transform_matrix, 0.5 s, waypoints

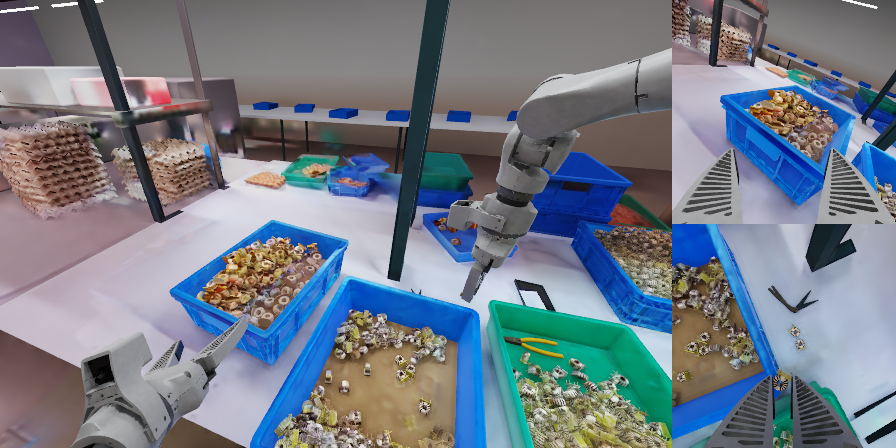R 339 -277 148, 4 5 -100, 72 -69 -1, 23. L 212 261 165, 92 0 -38, 13 -94 32, 119. Base. Camera -119 26 594, 87 0 -50, 0 -100 0
right matrix: 0.693 0.720 0.039 0.339 0.719 -0.694 0.050 -0.277 0.063 -0.006 -0.998 0.148; gripper: 0.023
left matrix: 0.356 0.132 0.925 0.212 0.347 -0.938 0.001 0.261 0.868 0.320 -0.380 0.165; gripper: 0.119
base: 0.000 0.000 0.000

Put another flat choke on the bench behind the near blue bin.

right matrix: 0.547 0.836 0.041 0.376 0.834 -0.549 0.053 -0.312 0.067 0.006 -0.998 0.126; gripper: 0.007
